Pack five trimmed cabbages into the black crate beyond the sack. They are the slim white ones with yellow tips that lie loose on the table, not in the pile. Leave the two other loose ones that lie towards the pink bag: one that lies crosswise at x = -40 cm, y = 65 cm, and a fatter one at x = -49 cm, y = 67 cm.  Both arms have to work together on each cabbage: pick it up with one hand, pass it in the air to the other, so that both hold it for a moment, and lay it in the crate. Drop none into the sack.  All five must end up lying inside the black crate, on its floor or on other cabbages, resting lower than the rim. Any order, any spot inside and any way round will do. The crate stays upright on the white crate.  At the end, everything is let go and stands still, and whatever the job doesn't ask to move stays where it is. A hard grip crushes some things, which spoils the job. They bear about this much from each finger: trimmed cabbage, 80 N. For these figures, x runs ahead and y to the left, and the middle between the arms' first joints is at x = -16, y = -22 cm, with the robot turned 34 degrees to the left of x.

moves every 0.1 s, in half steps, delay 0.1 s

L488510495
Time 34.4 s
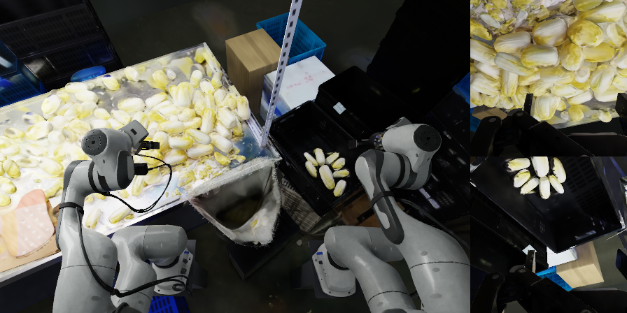C560 R624708384499587549400499501088e609665233 L413706383499586551400499501088e427668232

L477520488498502500500
L460532478496502500500
L452536475494502501500
L448540473492504501500
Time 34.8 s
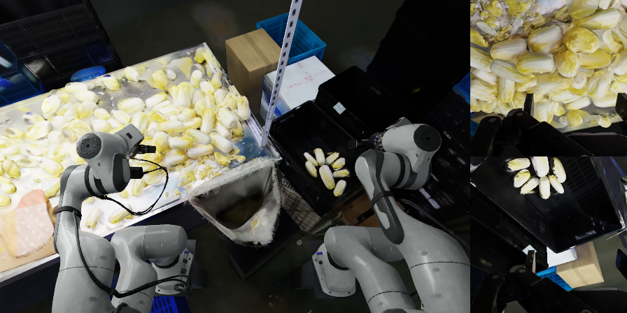C560 R624708384499587549400499501088e609665233 L406712380499588548400498502088e427669231

L450540473492504501500
L448540473492504501500
L448540475492504501500
L448542475492504501500
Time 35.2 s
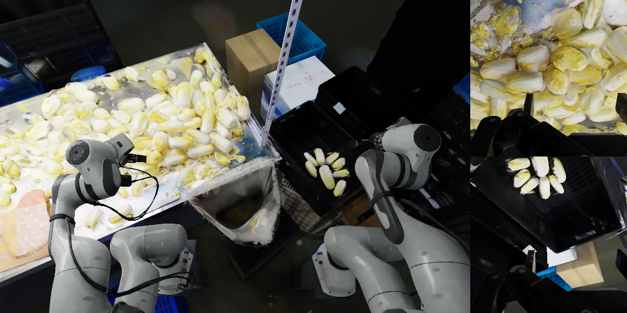C560 R624708384499587549400499501088e609665233 L395720374500590543400498505088e428669231

L448542477492504501500
L448542475490504501500
L448540475490504501500
L448540475490504501500
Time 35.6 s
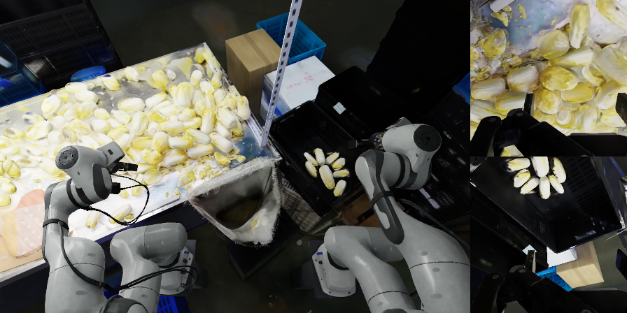C560 R624708384499587549400499501088e609665233 L385729368501593536400498508088e429666233

L448540475490504501500
L446540475490504501500
L448540477490504501500
L448540477490504501500
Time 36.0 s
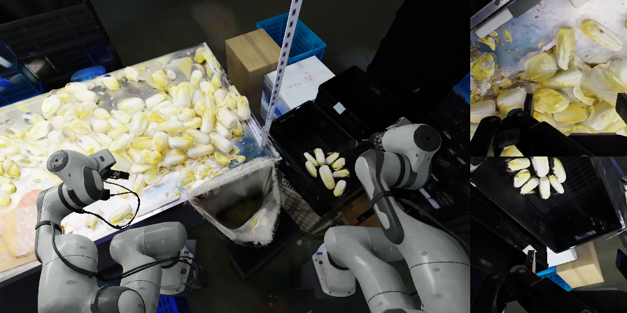C560 R624708384499587549400499501088e609665233 L374738363501596529401498511088e428661238

L446540477490504501500e477476526
L446540475490506501500e475476528
L448540477490506501500
L448540477490504501500
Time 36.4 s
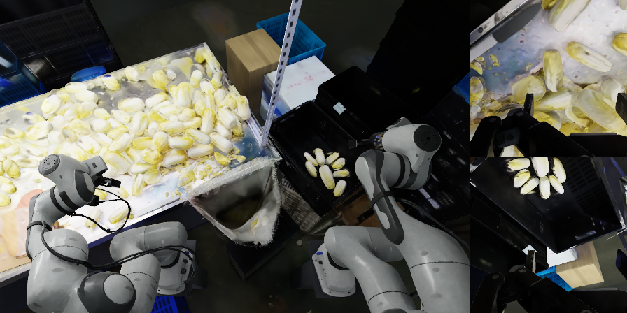C560 R624708384499587549400499501088e609665233 L364746357502598521401498515088e424656244

L448542477490504503500
L448542477490504501500
L448540477490504501500
L446540477490504501500
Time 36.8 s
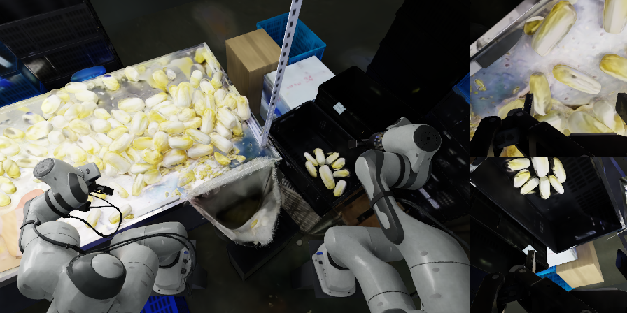C560 R624708384499587549400499501088e609665233 L353755351501599513402499518088e420651252

L448540477492504501500
L448542477492504501500
L446542477492504501500
L446542479492504501500
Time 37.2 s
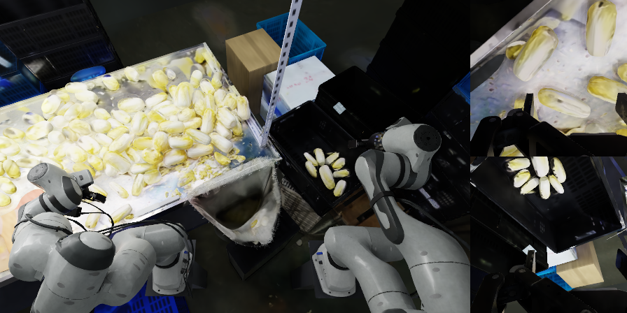C560 R624708384499587549400499501088e609665233 L343764346501600507402499521088e415646262

L448542477492504501500
L469524487
L473520491
L471522487498502500500
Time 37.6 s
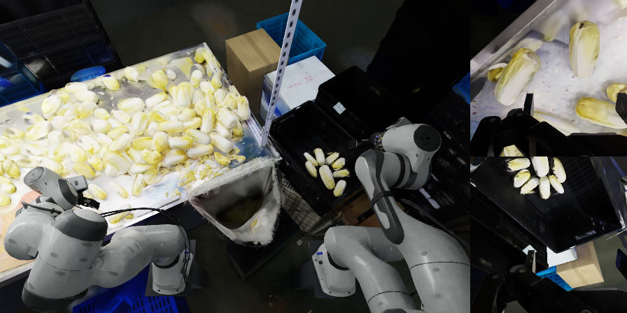C560 R624708384499587549400499501088e609665233 L335769343500600503403500523088e410644273

L464528480
L480514496
L486510499498500500500
L485512492
